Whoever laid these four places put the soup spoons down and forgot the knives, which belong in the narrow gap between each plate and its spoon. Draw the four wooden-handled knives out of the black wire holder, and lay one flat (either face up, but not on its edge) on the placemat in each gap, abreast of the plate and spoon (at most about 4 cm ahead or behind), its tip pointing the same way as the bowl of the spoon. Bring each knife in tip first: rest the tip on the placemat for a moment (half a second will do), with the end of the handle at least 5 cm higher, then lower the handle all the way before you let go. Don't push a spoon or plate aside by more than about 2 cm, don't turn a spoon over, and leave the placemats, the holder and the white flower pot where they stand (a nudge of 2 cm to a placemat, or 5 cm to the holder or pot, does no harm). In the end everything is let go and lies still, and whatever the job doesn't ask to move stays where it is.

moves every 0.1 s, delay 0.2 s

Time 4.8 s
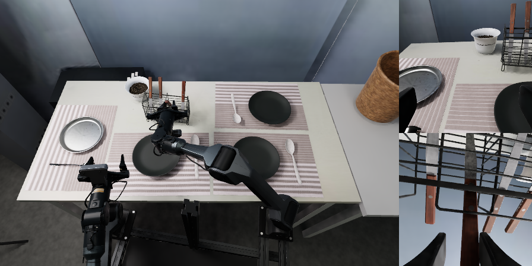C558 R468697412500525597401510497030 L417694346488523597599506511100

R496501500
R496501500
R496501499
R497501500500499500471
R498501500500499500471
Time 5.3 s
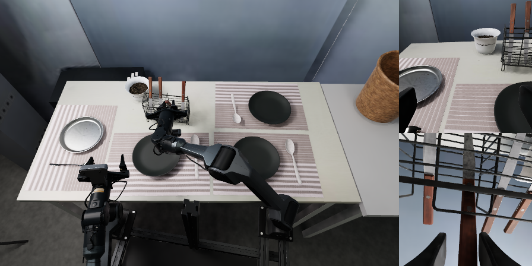C558 R468697412499525597401510496030 L417694346488523597599506511100

R498498499500499500485
R499495498500499500485
R498479495500499500485
R498463492500498500490
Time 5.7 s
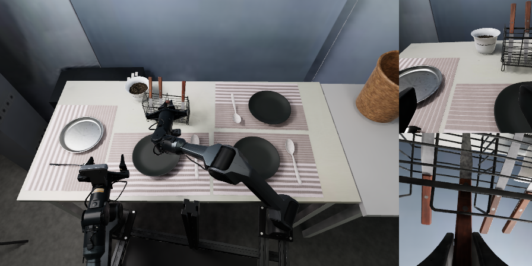C558 R467697412498525597401511496016 L417694346488523597599506511100

R497440487500497500490
R497424482500496500490
R497423481500495499490
R500429481500495498490
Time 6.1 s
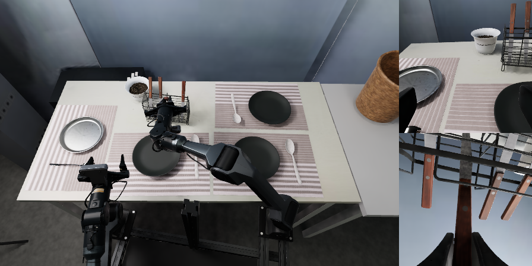C558 R466687411496526596401513493016 L417694346488523597599506511100

R501447485499496498490
R502461488499497498490
R502477491
R502486493
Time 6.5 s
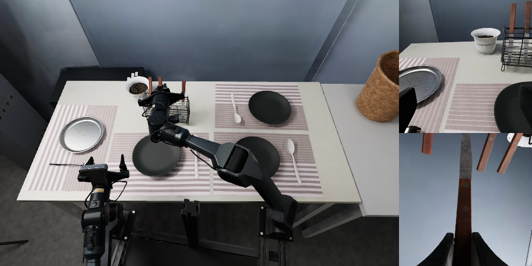C558 R465667407491526596402514487016 L417694346488523597599506511100

R502491495
R502492495
R502493496
R502493496
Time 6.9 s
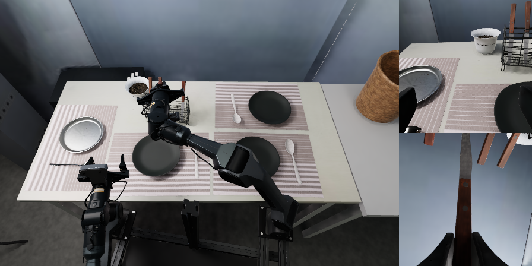C558 R465663406490527596402516485016 L417694346488523597599506511100

R502494496
R501495497
R501498499
hold
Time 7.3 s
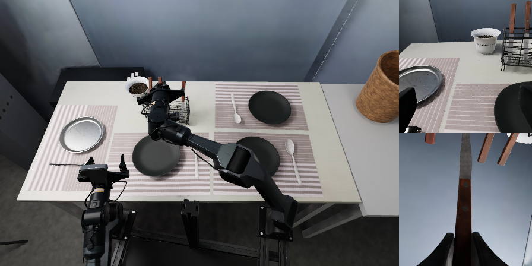C558 R465661405490527596402515486016 L417694346488523597599506511100

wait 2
R510496499497502506490 L503498503496502499500
R519492497495505511490 L505496506491503498500
R543489493488511523490 L511490519482506497482
R563489491482517532490 L516484530475508496482
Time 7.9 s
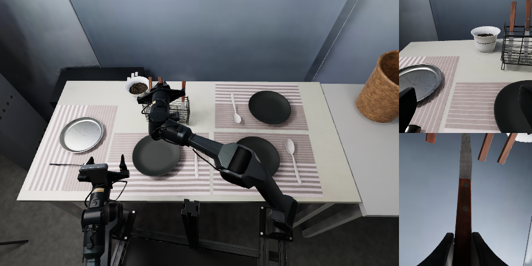C558 R466660404490528596402512486016 L418695346489526596599506510100

R577503488477524537490 L519482548472509496479
R581516486474527538490 L521484560471509496486
R579533483473529535490 L523488572473507497480
R577543481472531532490 L525491578476507498486
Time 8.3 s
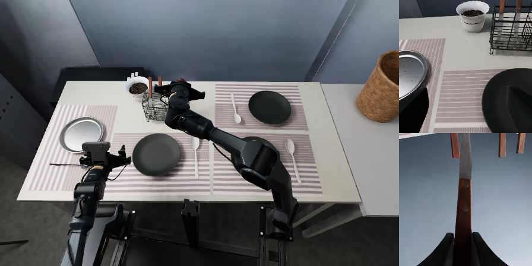C558 R486656400496544590403478507016 L422690357498552585600503501073

R574546479474533530490 L524494580481505498480
R573545477476535529490 L523495581485504499486
R573544475478538528490 L525497580489503499488
R572543474480541528490 L527496580492502499494
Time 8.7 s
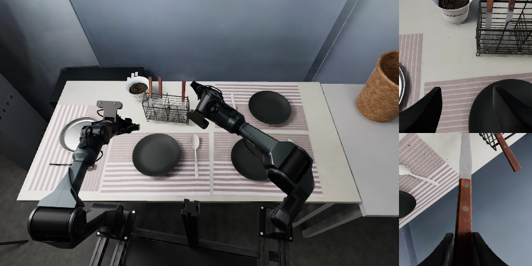C558 R514667394506569572426455550016 L429688383505574567600500493047

R571543472482544527490 L528498579495502499500
R570543471483546526490 L529499578497502499500
R567542470484549525490 L525507568
R565541469486550525490 L521515558499502500500
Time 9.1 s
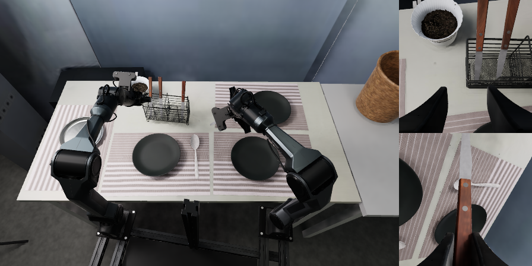C558 R536678386511584552465454582016 L435687408507579561600498490038

R562539468489552523490 L514519538
R560538467491553522490 L508518524
R557535468494554520490 L505510512
R555534468496555519490 L504502507
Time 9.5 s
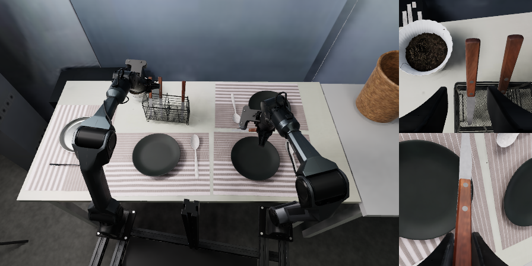C558 R563693374511596527535471589016 L442693429509580559599498489038

R551532468498556518490 L503497505
R549531468499556517490 L503495504
R540534473500550514490 L503496504
R532537477501543512490 L503496504
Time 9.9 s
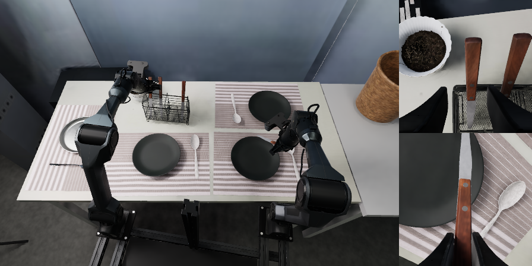C558 R582703362505599515585488551016 L442695431509581558599498489038

R519538486502528507490 L503497503
R510539493501516504490 L502498502
R505533497500508502490 L501499501
R503527498500505502490
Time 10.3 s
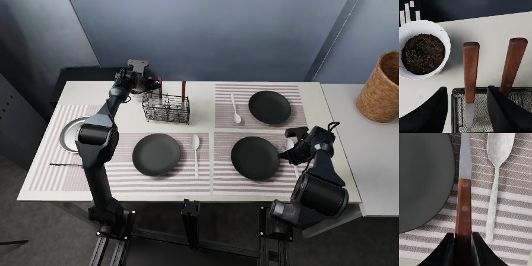C558 R592712354501599514599497513016 L442694431509581559599498488038

R501520497500503502490
R500518495498502502490
R499515494498501502490
R499513494497501502490
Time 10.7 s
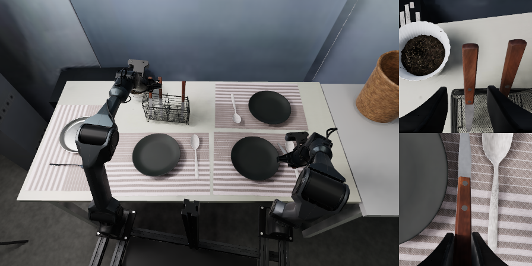C558 R593720354501599517600498507016 L443694432509580559599498488038

R498511495497501502490
R498510495497501502490
R498510495497501502490
R498510495497501502490
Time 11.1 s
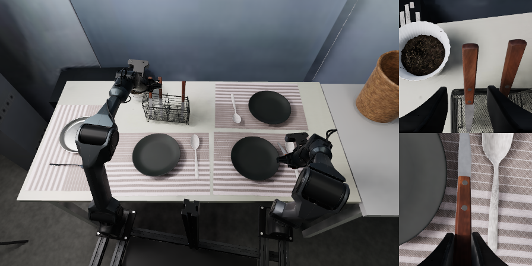C558 R593720354501598517600498507016 L443694432509580559599498488038

R498509495497501502490
R498506496
R499503497
R499502498
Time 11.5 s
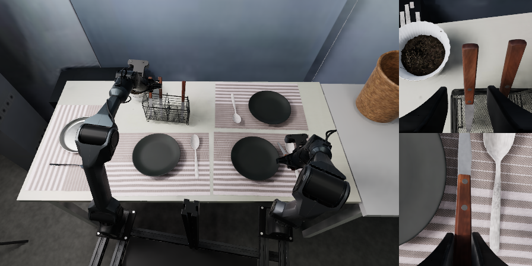C558 R593722353500599516600499506016 L443694432509580559599498488038

hold
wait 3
R500501499 L501502504
R500502499 L502503507
R501506497 L504508513500500500495
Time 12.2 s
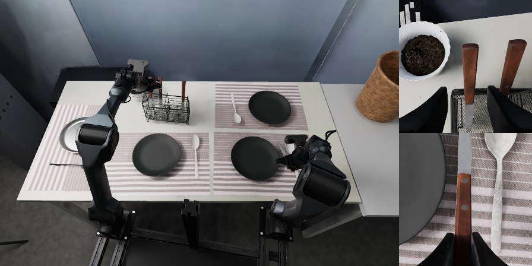C558 R593723353500599515600499506016 L443694432509580559599498488038

R501509496 L505513516500500500495
R502513495500498500490 L504514514500500500493
R502516495 L502512510500500500495
R502519495501498500490 L501506506
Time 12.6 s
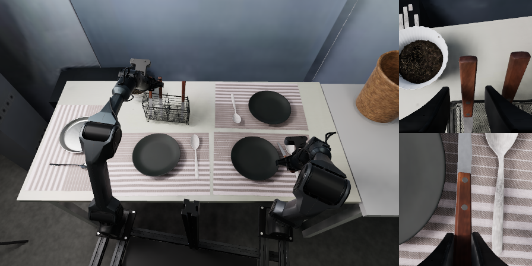C558 R593725352500599516600499506016 L444697436509580559599498488032

R502521495 L500502503
R503522496501498499490
R503522497
R503520498501498499490
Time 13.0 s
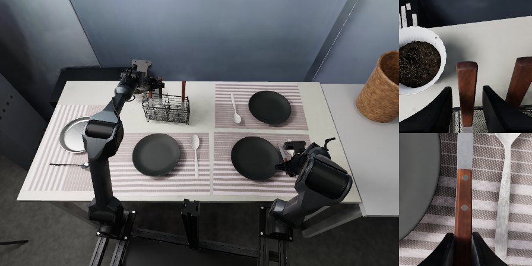C558 R594731350499599516600500507016 L444700438509580559599498488029

R503518499
R502513500 L500500500500500500471
R502510500 L500499500500500500471
R501505500 L500497501500500500485
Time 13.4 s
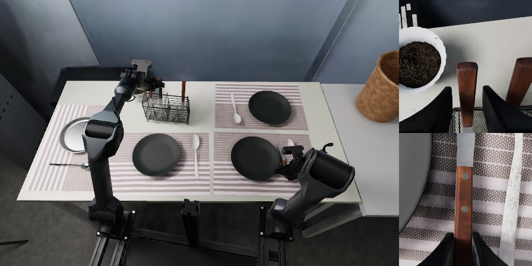C558 R595738349499599517600499508016 L444699438509580559599498488022

R501503500 L500494501500500500486
R500503499 L500478503501500499486
R500503499 L501464504502500499490
R500503499 L501446503505500499490
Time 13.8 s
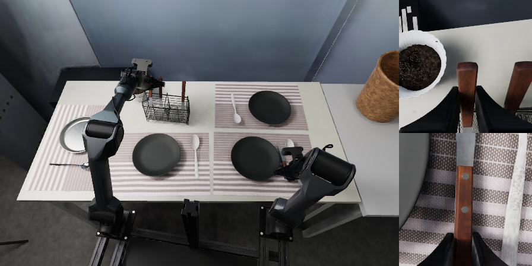C558 R595739349499599517600499509016 L445698439509579560599498488015

R500503499 L500434501508500499490
R500503499 L500434498509500499490
R500503499 L499434496511499499490
R500503499 L498446494509499499490
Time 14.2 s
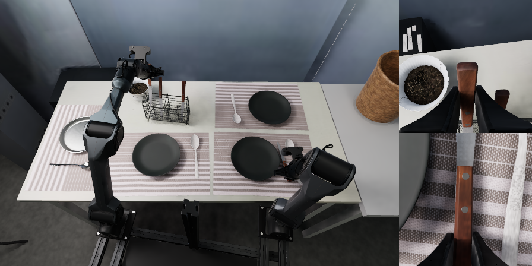C558 R595739349499599517600499509016 L446681442510574566599498487015

R500503499 L498459493507500499490
R500503499 L499475493504500500490
R500503499 L499486494
R500503499 L499492495
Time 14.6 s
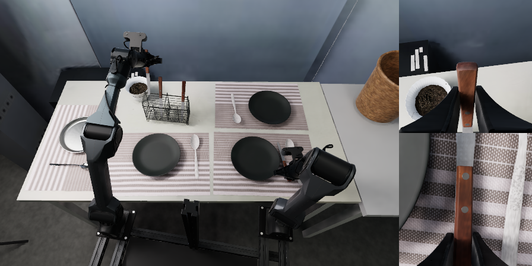C558 R595739349499599517600499509016 L445665443511567574599498487015

R500503499 L499493495
R500503499 L499493495
R500503499 L499493495
R500503499 L499494496
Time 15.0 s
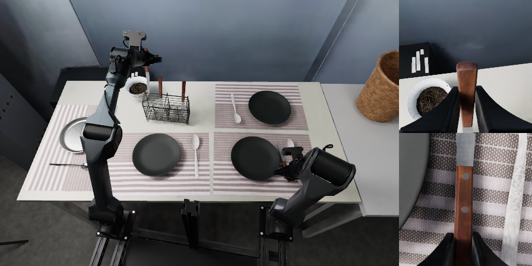C558 R595739349499599517600499509016 L445664442510566574599498488015

R500503499 L500495498
R500503499 L500498499
R500503499
R500503499
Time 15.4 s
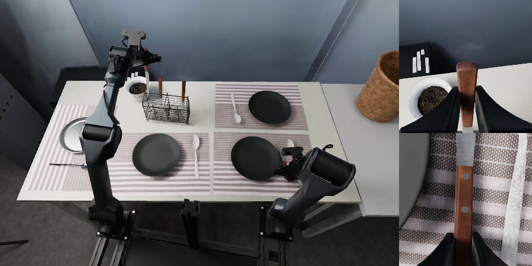C558 R595739349499599517600499509016 L445663442510566575599498488015

R500503499
R500503499
R500503499
R500503499500499500514 L490500495498497498490
R500503499500499500511 L481499490496494496490
R500502499500500500508 L459502478492486493490
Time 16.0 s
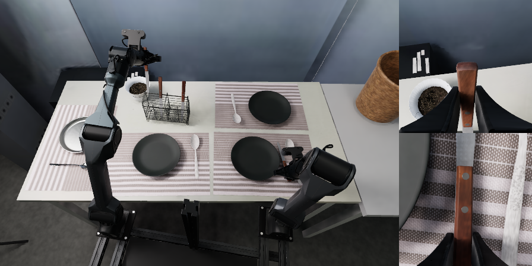C558 R595739349499599517600499509017 L445662441510566575599498488015

R502501499 L440506469488479490490
R502490500 L429518463485474489490
R502478501 L426528461483472489490
R494464510500498499500 L429538460482471490490
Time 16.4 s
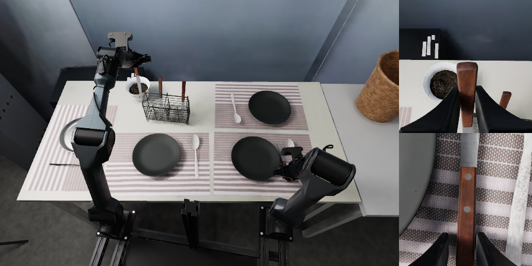C558 R594739349498598517600500509025 L432662433504571570600491504015

R489453522501495499500 L430543460481471490490
R472455539500492498505 L432544458482471491490
R458461550499490498505 L433543456484470491490
R447466555501490496505 L434543454485470492490
